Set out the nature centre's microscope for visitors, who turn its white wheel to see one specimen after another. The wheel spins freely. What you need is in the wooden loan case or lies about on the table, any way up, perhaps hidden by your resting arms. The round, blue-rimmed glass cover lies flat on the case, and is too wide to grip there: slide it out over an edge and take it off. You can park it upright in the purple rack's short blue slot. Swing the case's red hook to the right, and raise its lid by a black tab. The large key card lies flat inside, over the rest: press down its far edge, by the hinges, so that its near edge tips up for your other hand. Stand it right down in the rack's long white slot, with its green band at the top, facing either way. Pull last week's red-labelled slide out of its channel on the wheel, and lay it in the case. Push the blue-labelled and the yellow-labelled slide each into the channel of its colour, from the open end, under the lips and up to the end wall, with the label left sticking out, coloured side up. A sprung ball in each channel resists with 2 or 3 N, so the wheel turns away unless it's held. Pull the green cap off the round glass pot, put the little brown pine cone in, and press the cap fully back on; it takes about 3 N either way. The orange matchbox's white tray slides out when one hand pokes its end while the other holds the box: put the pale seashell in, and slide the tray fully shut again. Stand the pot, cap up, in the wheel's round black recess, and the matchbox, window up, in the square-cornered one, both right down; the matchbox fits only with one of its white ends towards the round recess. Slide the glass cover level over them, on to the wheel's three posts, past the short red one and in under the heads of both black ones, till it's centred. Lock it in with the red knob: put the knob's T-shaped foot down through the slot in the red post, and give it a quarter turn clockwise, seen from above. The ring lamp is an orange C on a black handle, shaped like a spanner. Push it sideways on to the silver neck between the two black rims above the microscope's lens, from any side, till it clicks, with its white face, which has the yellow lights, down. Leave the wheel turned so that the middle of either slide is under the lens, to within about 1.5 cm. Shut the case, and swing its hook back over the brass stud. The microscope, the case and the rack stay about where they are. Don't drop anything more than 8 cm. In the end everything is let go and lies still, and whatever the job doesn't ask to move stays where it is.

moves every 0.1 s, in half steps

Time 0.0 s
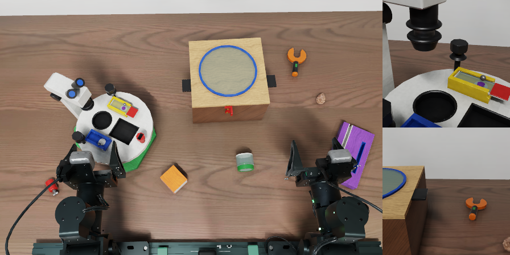C570 R567679308493507600600502507092 L441680307494511599600496507091

R501504506497498505500 L507490505498502500500
R502510514493496509500 L516482509494504501500
R501508530489492520500 L537468528484510501500
R495506541485486531500 L552440542480514501500
R490514550479480542494 L571420561474516502480
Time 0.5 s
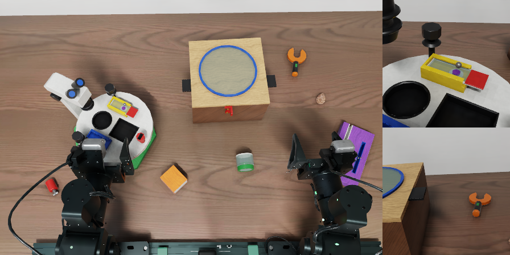C570 R569682314490512599599511508090 L449681312504527596600497497086

R489508555480476548494 L582418573470514503480
R487496563483472554489 L594424585462512504469
R483494568482470558491 L599432593460508505478
R481500576477468565487 L602444600462500504468
R481502580475466567490 L605454602464496502478
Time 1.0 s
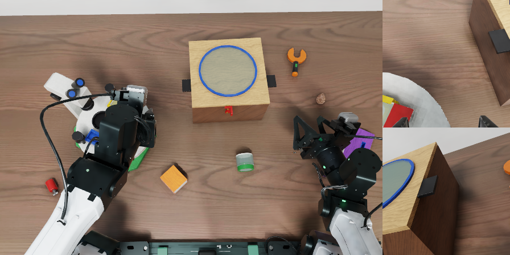C570 R568689328471523593588546516071 L471676328511563577599501485035

R484502584476466571486 L602476598466488502470
R484502584474466573490 L600488598467484500479
R484504582472464574486 L598510595471476499481
R485504580472464574491 L596522595473472497491
R487504577470464574487 L583528581481470495500
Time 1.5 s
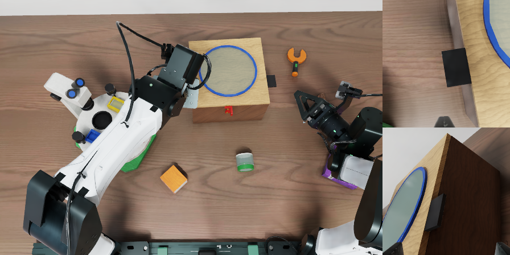C570 R567694346444520581555581518049 L491683346502585553600502493000

R484510574466464575491 L569526571487472494500
R484510570466466573495 L550514552495476495500
R483512566464466571500 L538502542499482494500
R484510551464470561500 L523490527503488495500
R488512539464474551500 L514484520508492497500
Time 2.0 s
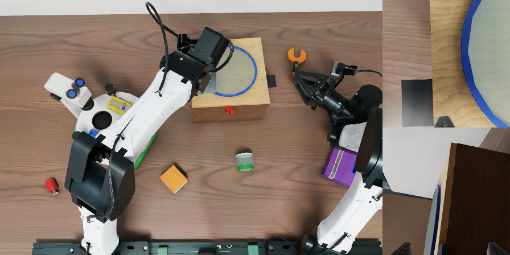C570 R566697360426504567515598510042 L498689353498589546600501504000

R490506524472480537500 L511482514508494499500
R491504518478486526500 L510484512506496499500
R492502510485490517500 L510484512506498499500
R492500510492492510500 L508484513506498499500
R493498507497494505500 L508490511
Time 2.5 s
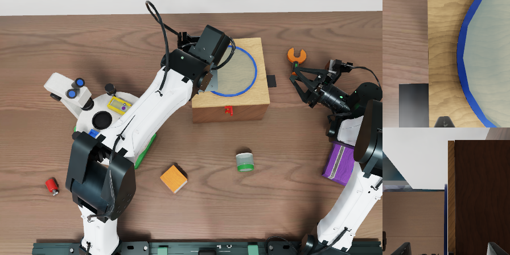C570 R566697362422501562501600500042 L499687354498588547600500505000

R493498507 L503494508
R493500507
R493500507
R495500507
R499500504
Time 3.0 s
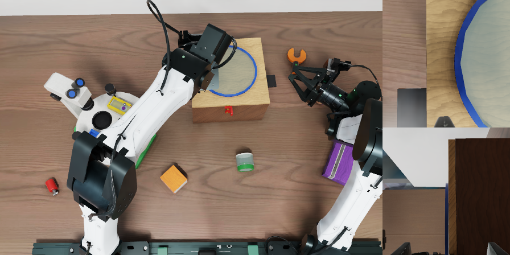C570 R565697363421500561500600500042 L500687354497588548600500506000

hold
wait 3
L492520499496500503500
L482540499492500503500
L482560511492500503500
L483576517494502503500
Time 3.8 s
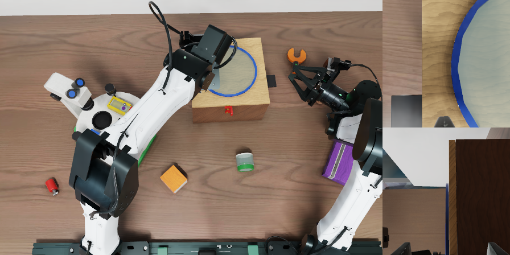C570 R565697363421500561500600500042 L500688355498587549600499506000

L480582512492504503500
L478576500490504504500
L483552493490504504500
L486534490492504501500
L508520499496504501500
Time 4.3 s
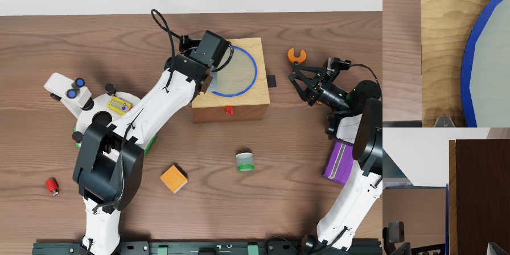C570 R565697363421500561500600500042 L499697358497587549600501505000

L529506505498504498500
L547506512
L559506512
L569506510
L573508510
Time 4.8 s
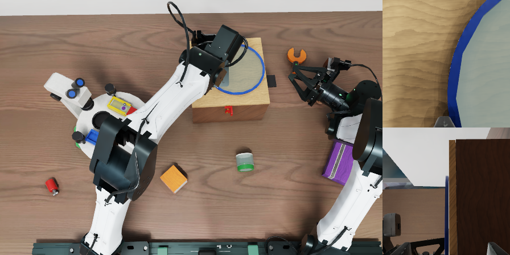C570 R565697363421500561500600500042 L508697362497587549600502504000

L569506510
L563506510
L539506505
L522504500
L504490497
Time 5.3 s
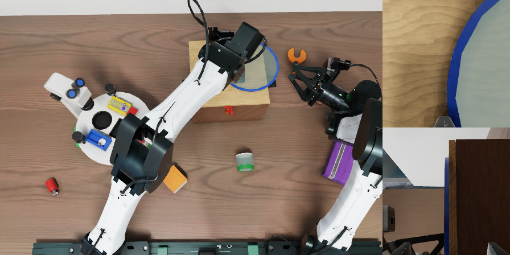C570 R565697363421500561500600500042 L516697364497587549600501504000

L497474496500500498500
L495458497
L493448495
L494450499
L494456501
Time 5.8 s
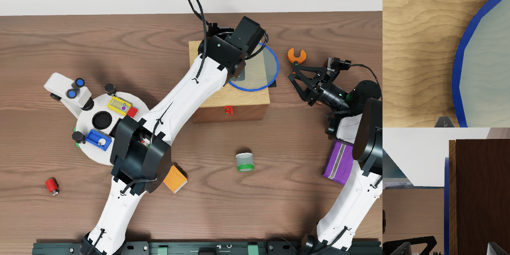C570 R565697363421500561500600500042 L515692363496588547600502504000

L496466501
L496472501
L496474503
L496476501
L496476501
L496476501
L496478501
L498478500
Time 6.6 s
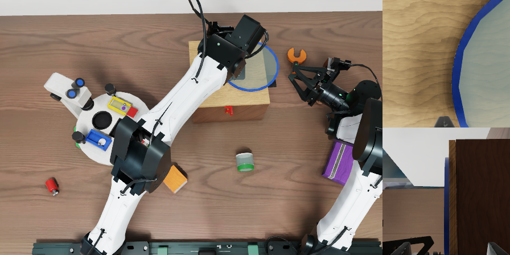C570 R565697363421500561500600500042 L515690363496588548600502504000

L500478498
L500480498
L500490498
hold
L500508500
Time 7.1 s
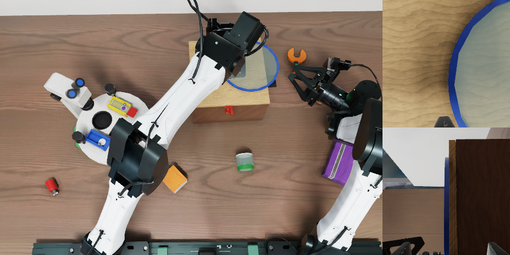C570 R565697363421500561500600500042 L516687362499587549600500504000

L498508500
L498508500
L498508500
L498508500
L498508500
L498508500
L498508500
L498508500
R494490503502502500500 L498508500
R487478508504502499500 L498508500
R472474515 L498508500
R459468521 L498506500
R462478527 L500508500
R470486527502504500500 L500506500
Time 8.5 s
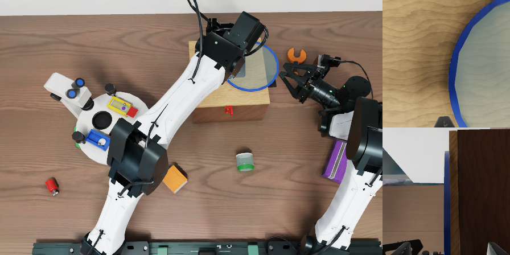C570 R558697365419500559500600499042 L516687362499587549600500503000

R478490528502506500500 L500506500
R480496526500506500500 L500506500
R484502523498506500492 L500506500
R485508521498506500492 L500506500
R491510516496504501494 L500506500
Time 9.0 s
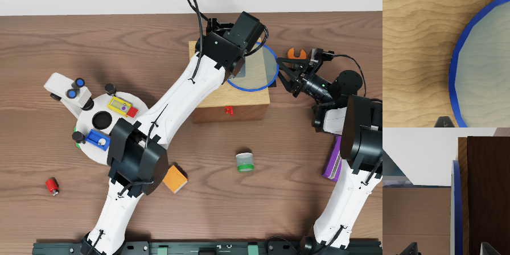C570 R554696369420500560501600501034 L516687362499587549600500503000

R494510511 L500506500
R497506507 L500506500
R499504506 L500506500
R499504504 L500506500
R499504504
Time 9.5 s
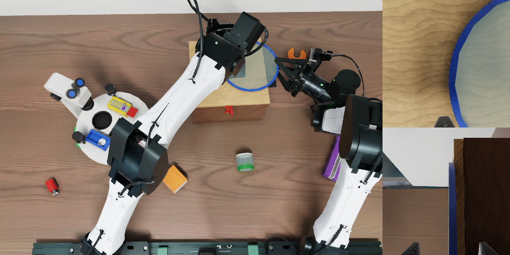C570 R553696370420500560501600501033 L516687362498587549600500503000

R499504504
R499504504
hold
hold
hold
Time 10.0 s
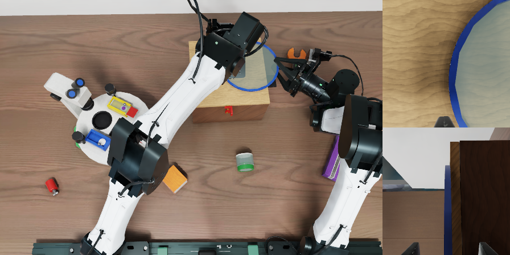C570 R553697370421501561500600499033 L516687362498587549600500503000

hold
R500500500502500500468
R500500500502500500468
R500500500500500500490
hold
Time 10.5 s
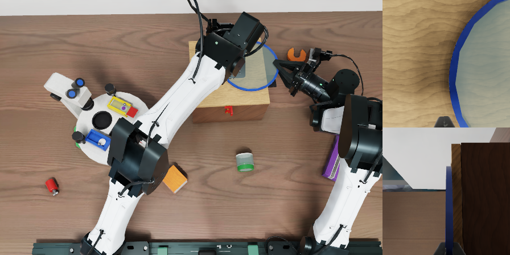C570 R553697371421500561500600500004 L516688362498587549600500503000

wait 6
R508482499502500500497 L507510485500500502500
R518466497504500499497 L513520471503502506500
R536448496504506497497 L524510453519498505500
R550432493505512493497 L538478439536496500500
R582406494509528482497 L539448422548494498500
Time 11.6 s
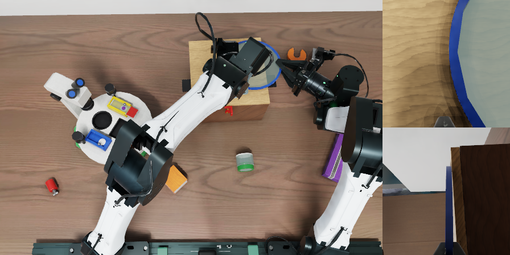C570 R556695370422505563501600493004 L519696356496583555600503503000

R605384494519540468497 L526450416553492499500
R613364495528542452497 L503458414555490501500
R613362495531542444497 L487462413557490502500
R605380484528536436497 L473478403553492503500
R602390478523530431497 L468492396552494505500
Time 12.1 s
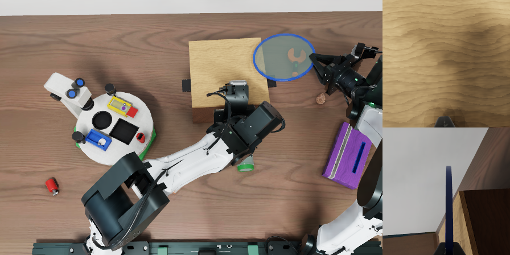C570 R576684366444527578523596483004 L522696337497559581600500504000

R600396469518526426497 L467504404542496507500
R599396461515522420497 L469514416532496509500
R597402449508516417497 L484484454526494500500
R597408441502512415497 L499456482525492490500
R595422429493506414497 L506446497520494486500
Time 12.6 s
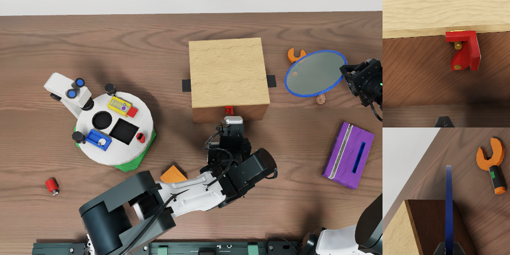C570 R590678355467555576554578467004 L519703325495547588600505503000

R592432423487502415497 L504452497514496489500
R583440417482496418497 L503458495511496492500
R578448413474492421497 L506458497509498492500
R572456409469490428497 L508460497508498490500
R569460405466488431497 L508460497508500490500
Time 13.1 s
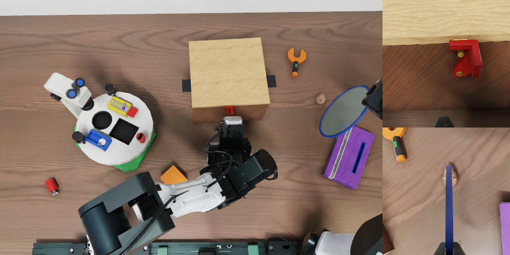C570 R602678332495586550583532454004 L518701325494543590600503505000

R560462415470488442497 L508466497507500493500
R554462426475488450497 L504478499505500495500
R544460450487492462497 L502492500
R537460465495496470497
R528458485503500479497
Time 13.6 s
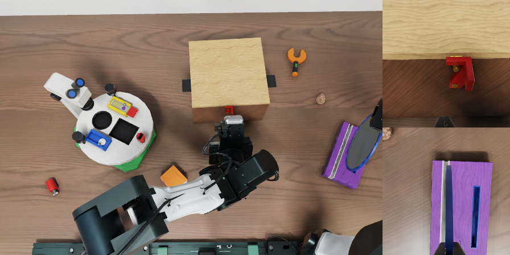C570 R607679319510595531591504459004 L519697324495541591600501506000

R521458494509502484497
R518458501512504488497
R514460502513504492497
R515460504515506491497
R513460504515506491497
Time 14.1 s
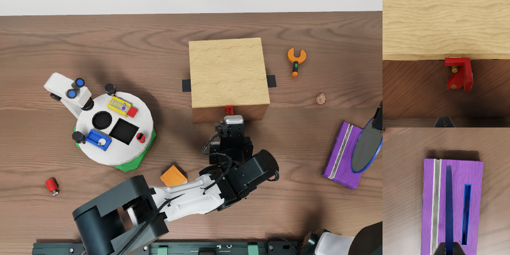C570 R608678317513595530592500460004 L519697324495541591600500506000

R511464504513506494497
R509476505510504496497
R507492503
hold
hold
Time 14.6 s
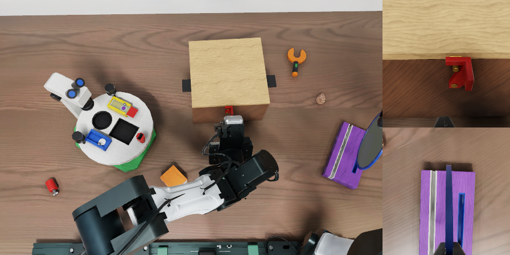C570 R610674318516593534591499458004 L519697324495541591600500506000

hold
hold
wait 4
R504514501492500503497
R509526503487502506497
R521538503478504512497
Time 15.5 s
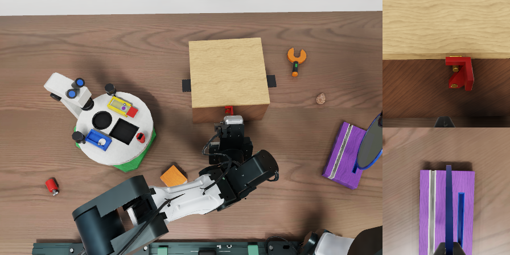C570 R611675318515594532590500457004 L519697324495541591600500505000

R529546503470504515497
R531546505470504513497
R527544505473502511497
R513548496479500510497
R504554485483498507497
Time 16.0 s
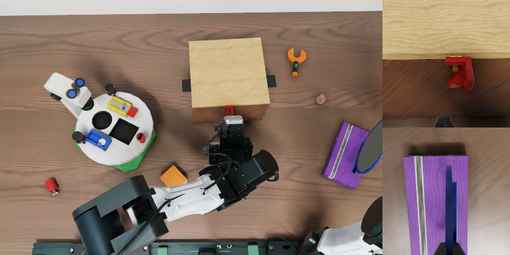C570 R615683319508598517589501454004 L519697324495541591600500505000

R501528492492498501497
R501510496498496498497
R501506496
R499506494
R499508492
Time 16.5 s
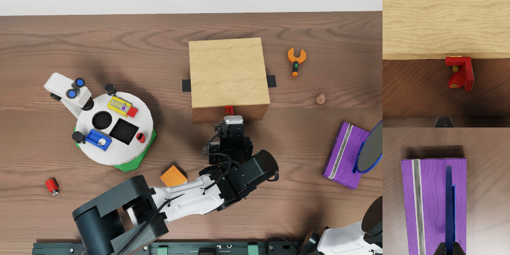C570 R616684319508598517588501453004 L519697324495541591600500505000

R497508492
R497508492
R497508492496496501497
R497508492
R497506492
R499506494
R499504496
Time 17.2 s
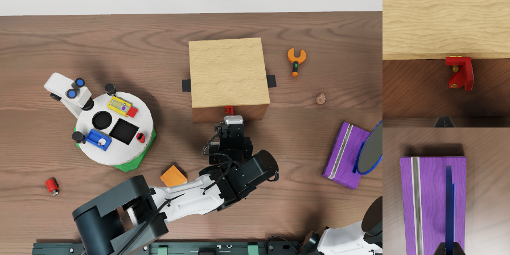C570 R616684319508598517589500455004 L519697324495541591600500505000

R499502496
hold
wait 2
R500492502
R503484506502500498497
R505490505502500498497
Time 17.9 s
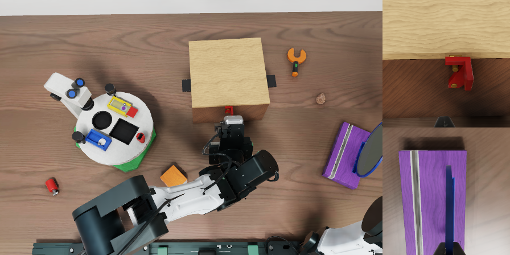C570 R616685317507599515589500455004 L519697324495541591600500505000

R505496507502500498497
R503498508
R503500508
R503502508
R503502508
R503502506
R503504506
R503502506
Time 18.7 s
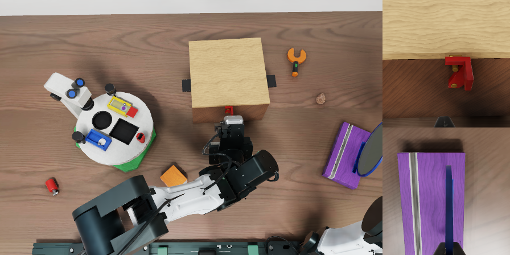C570 R616685318508599515589500455004 L519697324495541591600500505000

R501502504
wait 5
R500502498
R500510498
R500516500
R500520498
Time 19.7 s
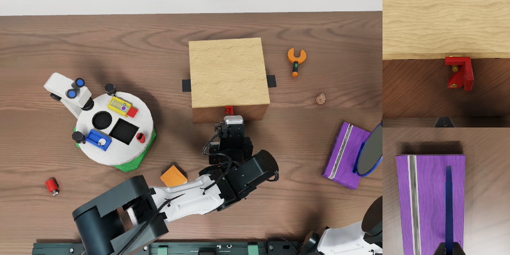C570 R616686318508598516589500455004 L519697324495541591600500505000

R500524498
R500524498
R500522498
R500518498
R500514498
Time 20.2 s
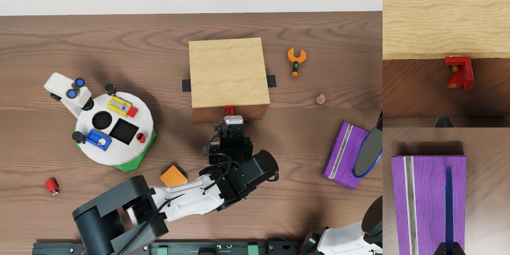C570 R616691318509598516589499455004 L519697324495541591600500505000

R500508498
R500504498
hold
hold
R500502500500500500514 L506498513500498498500
R500502500500500500506 L511496527501498496500
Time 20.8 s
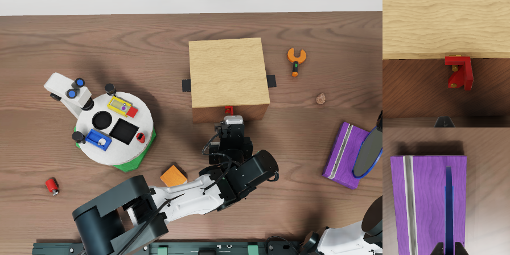C570 R616691318509598516589499455009 L519697324495541591600500505000

R502470502504500497516 L511500541
R503438504507500495510 L513508551
R491434506511494494507 L506520558
R482438511517486491500 L504526560497498507500
R465454518526468485500 L511522553497498507500
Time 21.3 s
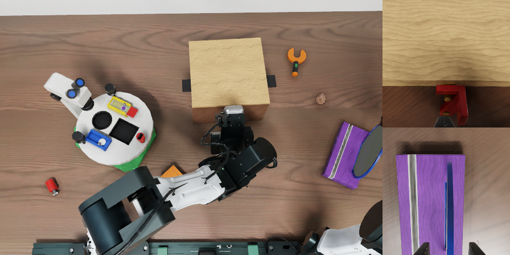C570 R616685318511597520590498457022 L520698332496540592600497506000

R452466531535452480500 L518516546
R439478535538440475505 L537514528
R432484532538434475506 L550516518500502502500
R428490531538432475508 L551526514
R426492531536430475505 L548534510
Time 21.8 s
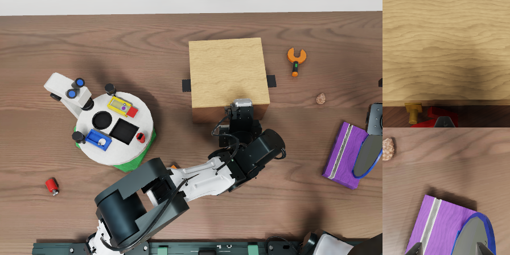C570 R609682324518585549598488485029 L526699336496540592600498505000

R424496531536430475507 L533532504
R422498532536430475505 L514524502498496502500
R418500530536428475507 L499514494
R416502531536428473505 L496510487498496502500
R414512533536426475507 L495506481
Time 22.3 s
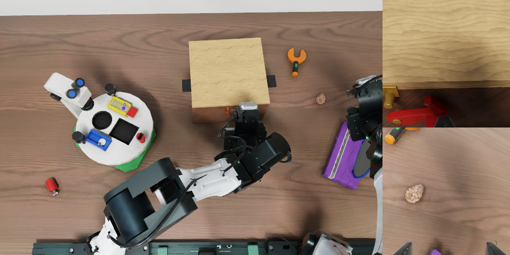C570 R597682333506562578591464521041 L529702334497541591600499504000

R412522531532426476505 L494502477
R409526528532426476507 L493498481
R407526528532424476505 L492490487504494499500
R407532526533424478507 L491488495504494499500
R405532525535424478505 L489492498504494501500
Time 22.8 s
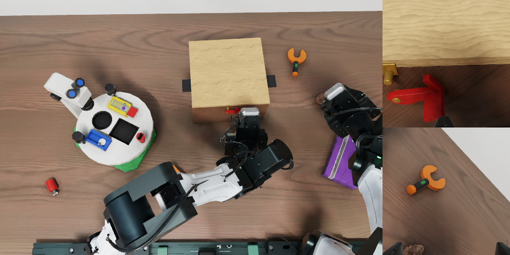C570 R586684340484542590569440540051 L530703331497542591600500503000

R402536523535424478508 L490494500502494502500
R402538521534424476506 L490494500502494502500
R407536524536426475500 L492494501504494499500
R413530527540428473500 L492492501504494499500
R417532526540428475500 L494492501
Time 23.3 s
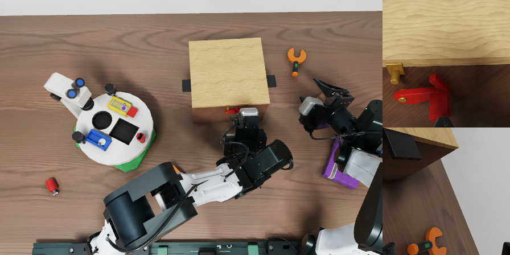C570 R573691348453524585537418544059 L529702331496542591600501504000

R420528528542430474500 L496494501
R429524522537436477500 L498494500
R436524517533444480500 L500496500
R451510512528456487500
R461506507523466490500
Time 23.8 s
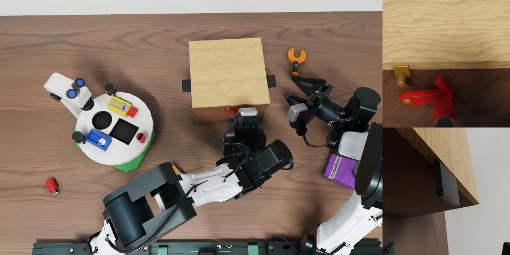C570 R562698353428516567509406532059 L528702331494541591600501506000

R472500503513478496500
R480496503510484498500
R484496503504488501500
R487498504502490502500
R487498504500492502500
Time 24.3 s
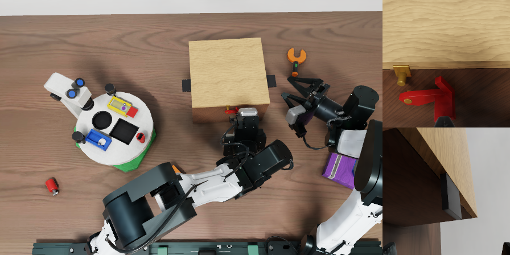C570 R560698353425515564506404528059 L528702331494541591600501506000

R489498506500492502500
R490500504500494502500
R494502501
R496502499
hold
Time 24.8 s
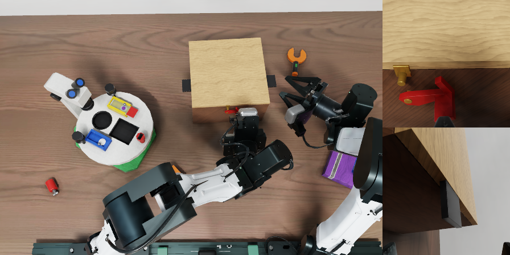C570 R559698353423514562505404528059 L528702331494541591600501506000

hold
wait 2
R500498510 L503498495
R499498518498500500500 L503496491
R490500524 L504490485
R480502524 L503484479
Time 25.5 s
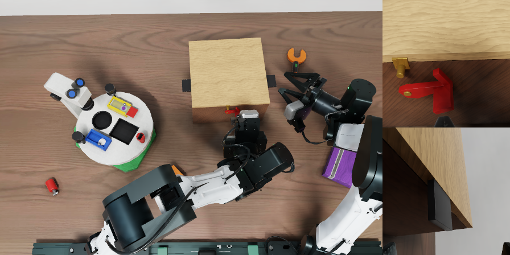C570 R558697356422513561505404527059 L528702330494542591600502505000

R468506524 L501484484
R464506527496504499500 L500488488
R475504522496506499500 L495494497
R491504518496508499500 L494498499
R502496514496506503500 L494498501
